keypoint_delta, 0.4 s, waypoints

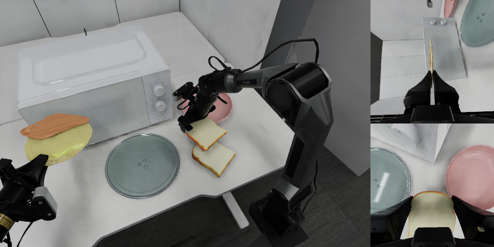R 29 639 535, -21 96 19, 69 1 73, 90. L -327 478 281, 15 14 98, -3 99 -13, 3. Camera 727, 0 77 64, 100 0 0

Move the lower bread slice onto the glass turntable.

R451508467504500502496501497 L500500500501496500501505499
